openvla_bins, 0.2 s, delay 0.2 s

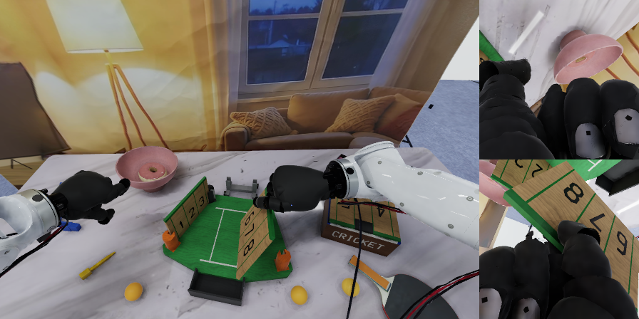R 55 102 469, -53 63 57, 82 54 16, 4, tips -46 -122 187, -37 -133 191, -50 -116 104, -25 -109 113, -14 -106 107. L -297 100 514, 16 51 85, 11 -86 50, 32, tips -23 117 209, -10 147 209, -23 116 122, -2 109 119, 11 106 111. Camera 619, -2 -72 -69

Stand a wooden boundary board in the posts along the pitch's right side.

132 124 134 142 132 104 0 128 128 128 128 128 128 128 128 128 128 128 128 128 128 128 128 128 128 128 128 128 91 128 128 128 128 128 128 128 128 128 128 128 128 128 128 128
